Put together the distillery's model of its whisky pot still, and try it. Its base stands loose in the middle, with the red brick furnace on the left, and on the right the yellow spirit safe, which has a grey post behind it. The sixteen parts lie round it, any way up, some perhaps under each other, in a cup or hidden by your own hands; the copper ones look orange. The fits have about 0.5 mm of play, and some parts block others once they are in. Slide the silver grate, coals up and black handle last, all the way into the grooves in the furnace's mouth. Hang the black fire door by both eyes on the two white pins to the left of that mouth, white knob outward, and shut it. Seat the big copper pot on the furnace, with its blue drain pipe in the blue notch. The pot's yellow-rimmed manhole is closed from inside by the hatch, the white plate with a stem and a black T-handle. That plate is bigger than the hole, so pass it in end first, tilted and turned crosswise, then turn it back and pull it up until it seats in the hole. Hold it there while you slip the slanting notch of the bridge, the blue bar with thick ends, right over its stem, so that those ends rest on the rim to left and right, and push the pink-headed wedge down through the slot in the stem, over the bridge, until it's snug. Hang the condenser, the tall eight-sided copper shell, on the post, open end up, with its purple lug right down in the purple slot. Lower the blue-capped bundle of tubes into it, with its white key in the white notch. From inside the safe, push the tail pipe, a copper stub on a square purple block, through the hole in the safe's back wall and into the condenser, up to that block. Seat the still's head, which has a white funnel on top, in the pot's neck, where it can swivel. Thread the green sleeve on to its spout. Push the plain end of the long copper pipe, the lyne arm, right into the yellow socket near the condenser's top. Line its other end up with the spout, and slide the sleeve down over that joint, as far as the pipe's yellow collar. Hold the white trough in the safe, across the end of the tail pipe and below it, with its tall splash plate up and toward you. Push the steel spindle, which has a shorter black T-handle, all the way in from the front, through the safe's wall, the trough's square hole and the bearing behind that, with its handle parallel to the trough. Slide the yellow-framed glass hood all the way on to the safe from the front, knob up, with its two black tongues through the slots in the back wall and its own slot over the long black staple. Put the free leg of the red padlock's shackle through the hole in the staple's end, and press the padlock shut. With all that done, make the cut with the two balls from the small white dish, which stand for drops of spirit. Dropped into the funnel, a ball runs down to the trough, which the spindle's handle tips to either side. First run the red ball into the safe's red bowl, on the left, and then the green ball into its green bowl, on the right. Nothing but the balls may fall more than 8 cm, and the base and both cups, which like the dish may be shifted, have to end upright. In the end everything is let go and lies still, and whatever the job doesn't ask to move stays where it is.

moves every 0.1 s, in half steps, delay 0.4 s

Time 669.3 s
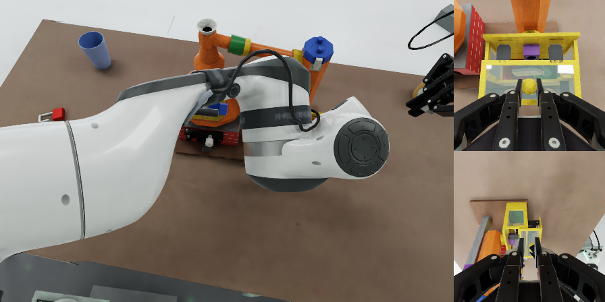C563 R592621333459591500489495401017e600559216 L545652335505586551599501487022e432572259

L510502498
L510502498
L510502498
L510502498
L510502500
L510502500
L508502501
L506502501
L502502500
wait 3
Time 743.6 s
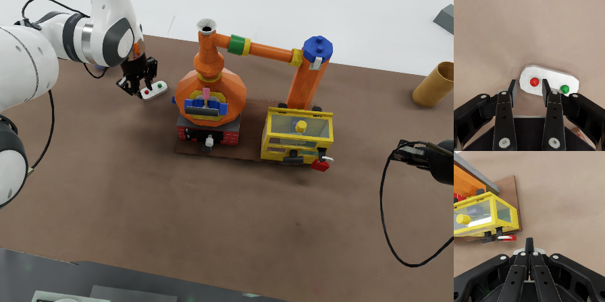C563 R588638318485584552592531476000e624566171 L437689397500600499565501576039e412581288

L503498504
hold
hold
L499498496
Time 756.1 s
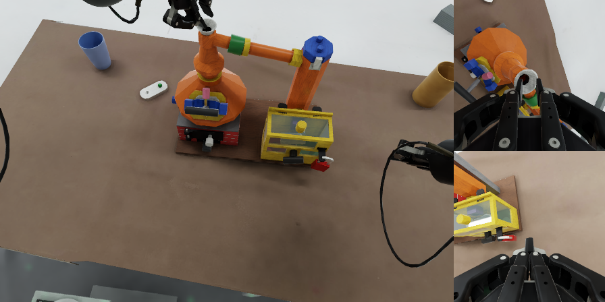C563 R588638318485584552592531476000e624566171 L491602374523591535555458572023e408562253

hold
R487502504502500498500 L495492497
R471504509501500496500 L491484496498502500500
R446510518501500492500 L478480500496506503500
R425518526499502486500 L464480504493510507500
R434522526500504488500 L463486507493512507500
R429526533499504484500 L459500518493516507517
R430526541501504482500 L458516524491520508517
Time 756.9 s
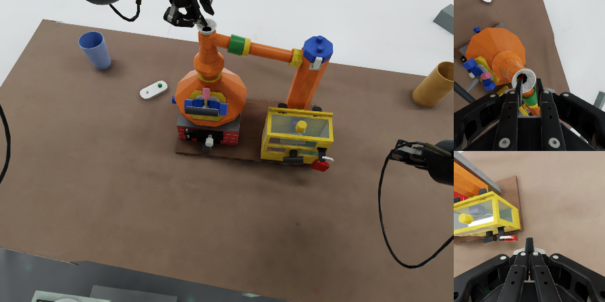C563 R586638318485584552592531477000e623566171 L491601374524590536554457572023e408562254

R427524546502506479500 L456526526489522508516
R422524551502506479500 L455544531487524506500
R418526553502506479500 L457556532485524507500
R418528553502506479500 L457566532485524507500
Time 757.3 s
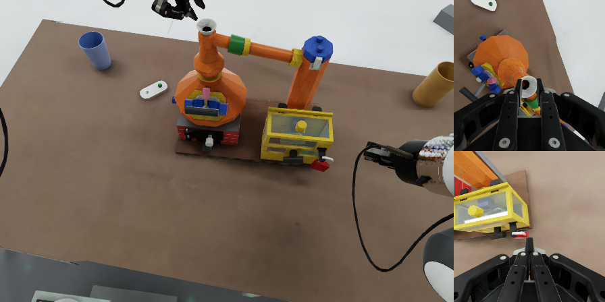C563 R575641319488585552594526479000e618563176 L486599376521592534559461571030e408563255

R428532552502506479500 L461574530485524507500
R440538548503504481500 L464578525487524504500
R447540546503504481500 L467580520487522504500
R464528539501504486500 L476558513490518500500
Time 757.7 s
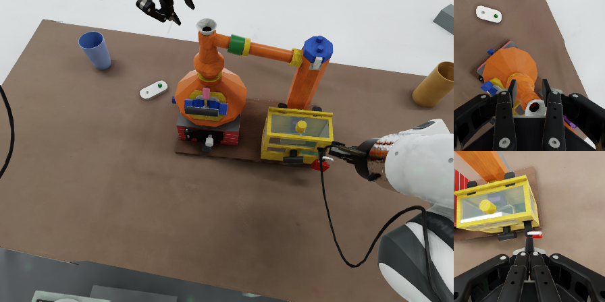C563 R562645322495585552596518479000e609559184 L479605381518594528567468567040e409564259

R476532535504504487500 L475560511490516500500
R485536529504504487500 L472566511492518499500
R491544526504506487500 L466576516490520502500
R490534522504504491500 L474562513492516499500
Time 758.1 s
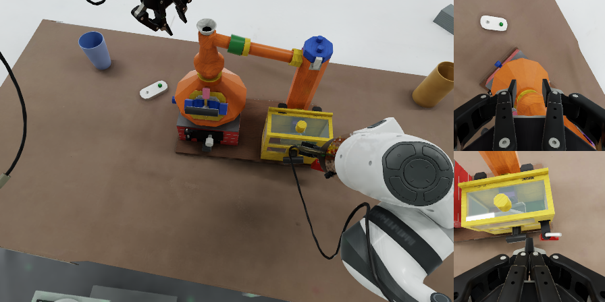C563 R553651326502586552597510479000e601557193 L473618386514597522574475562040e411566265

R490534522505504493500 L472566515492516499500
R492532524505504495500 L473570517492518499500
R492536522505504495500 L467578520492518499500
R491528520503502495500 L474564515493516497500
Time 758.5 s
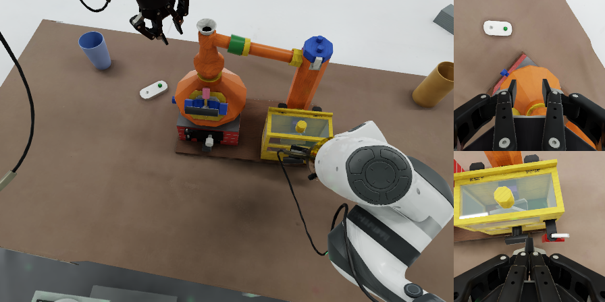C563 R551658327507586551597505478000e597557199 L469627389511598517579480558040e411568268

R491526520 L472566515494516499500
R493522519 L470570516492516499500
R493520519506504499500 L467578518492518499500
R493514518506504499500 L472562515494514499500
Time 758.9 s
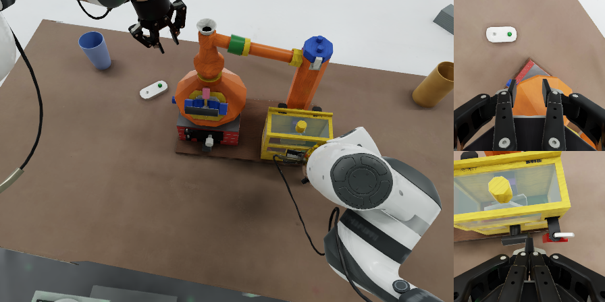C563 R551663327509585551597503478000e595557202 L465638393509599513583485553040e412571273

R493510516506502499500 L471566520494516499500
R493504516 L469568520494516501500
R493500516 L464574525492518501500
R492500514 L469558522494514501500e488524535
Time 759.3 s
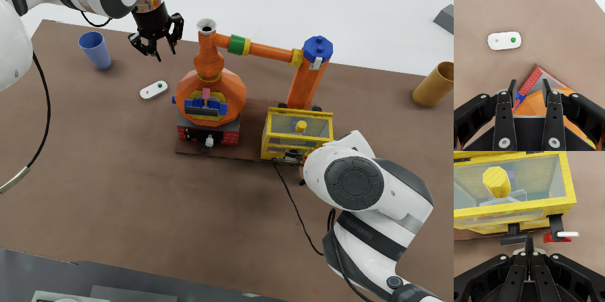C563 R551666328510585551598502478000e594557205 L461647395507599510587489549040e413573277

R492500514 L468562526494514501500e489528539
R494500513 L469566528494516503500
R496500513 L467570528494518503500
R498500511 L476556525496516501500
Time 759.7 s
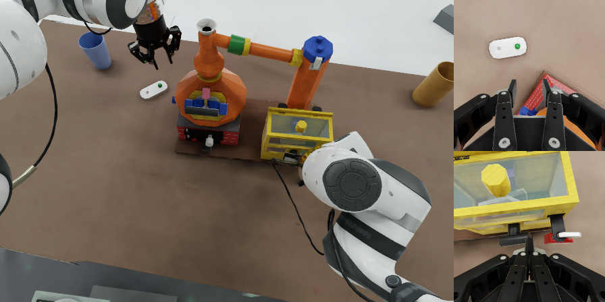C563 R551668328510585552598502478000e593557206 L457659398504600506590494543040e414577282

R497500507 L480550522496514501500
L481542520496512501500
L483536517498512500500
L482532515498510500500
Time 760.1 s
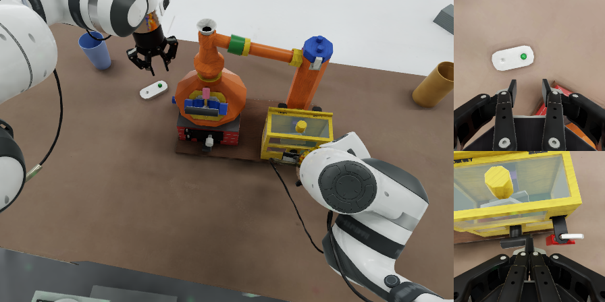C563 R550668329510584553597502477000e593558206 L452670401502600502592498539040e413581287

L484526513498510498500
L488516510498508498500
L489512508500508498500
L489512508500508498500
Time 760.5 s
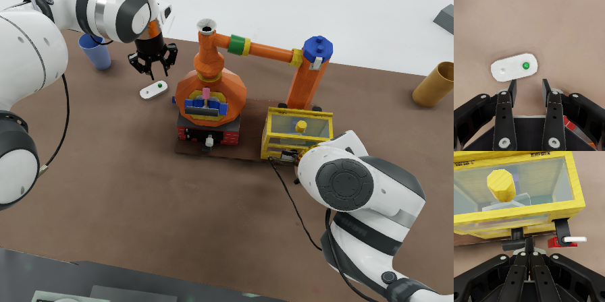C563 R550668330511584553597502477000e592558207 L450677403500600501594500535040e414585291

L489514506500506498500
L489518506500506498500
L487518506498506498500
L489514506500506498500
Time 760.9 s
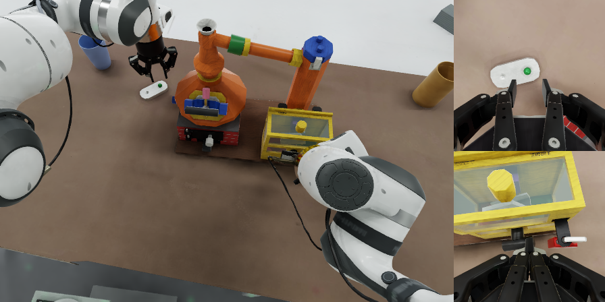C563 R550668330511584553597502477000e592558207 L449680404499600500594501533040e414587293

L489508506499506496500
L491502506499506496500
L491498504499506496500
L492498503499506496500
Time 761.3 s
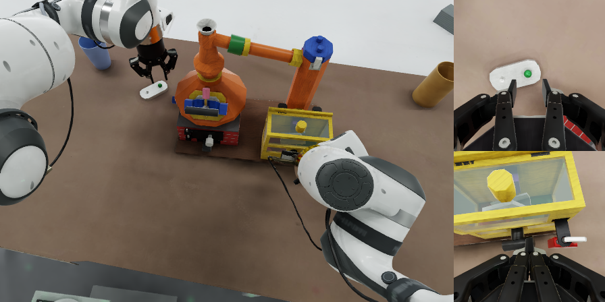C563 R550668330511584553597502477000e592558207 L449683405498600500594502533040e414588293

L492498503499504496500
L494498501
hold
hold
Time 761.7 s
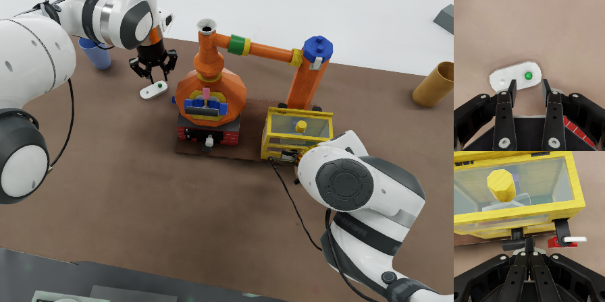C563 R550668330511584553597502477000e592558207 L448683405498600500595502532040e414588294

L504500497
L506500497
L506500497
L504500497
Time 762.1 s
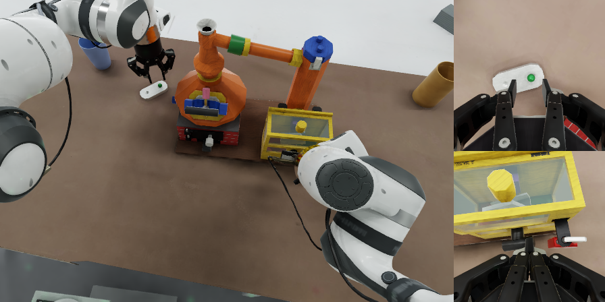C563 R550668330511584553597502477000e592558207 L447683406499600500595501531040e413588294

hold
hold
hold
hold
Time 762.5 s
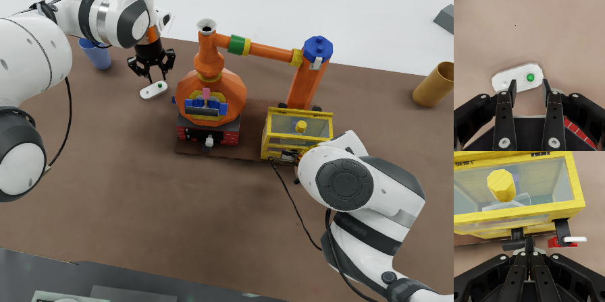C563 R550668330511584553597502477000e592558207 L447683406499600500595501530040e413588294

hold
hold
hold
hold
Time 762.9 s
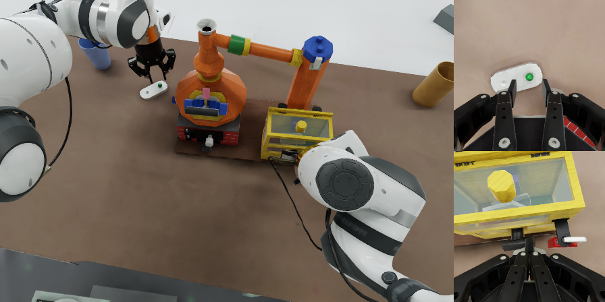C563 R550668330511584553597502477000e592558207 L448683405500600500595500531040e413588294

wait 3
R500502500
R500506502
R500510502
R500514502
R500516502
R499518504
R499516506
R497512507
R496512509
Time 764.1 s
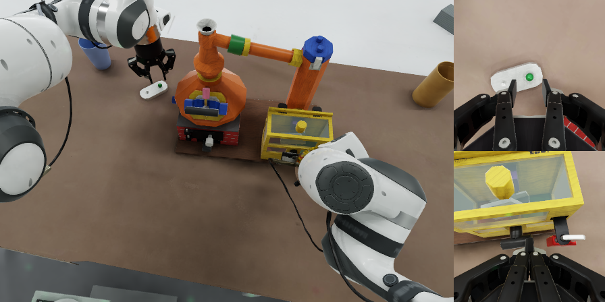C563 R550668329511584553597502477000e593558207 L448683405500600500595500531040e413588294

R496510509
R496510509
R496510509
R497510509
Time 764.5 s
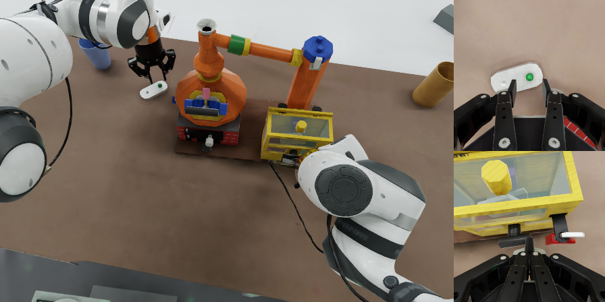C563 R551669329511584553597501477000e593558207 L448684405500600500595500531040e413588294

R497508509
R497504509
R497500507
R497496507
R499494506
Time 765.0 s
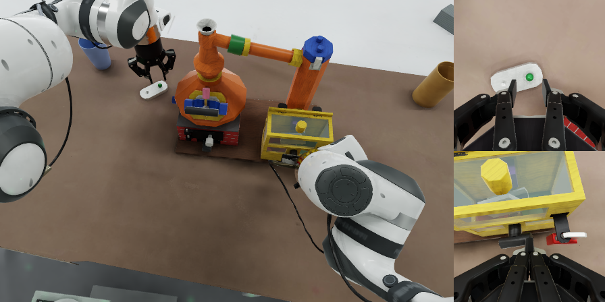C563 R550670329511584553597502477000e592558208 L448684405500600500595500531040e413588294

R499496506
R499498504
hold
hold
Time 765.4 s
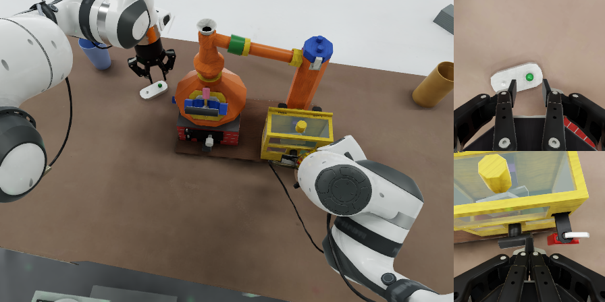C563 R550671329510584553597502477000e592558208 L448684405500600500595500531040e413588294

hold
R502504500
R502508498
R502512498
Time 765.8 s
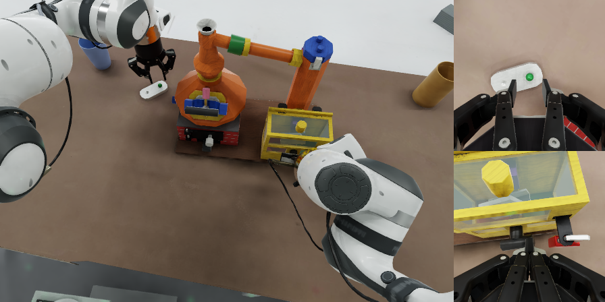C563 R550670330510584553597503477000e592558209 L448683405500600500595500531040e413588294

R502514498
R500516500
R500518500
R500518500
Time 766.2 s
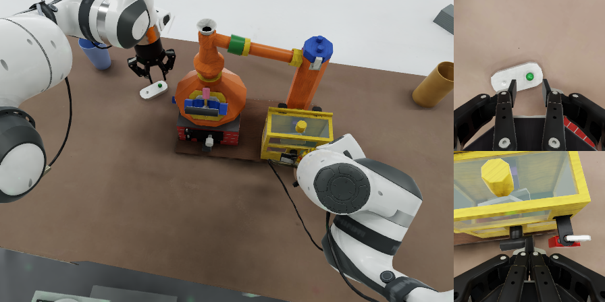C563 R550671330511584553597502477000e592558209 L448683405500600500595500531040e413588294

R500518500
R498516500
R500500500500500500500
hold
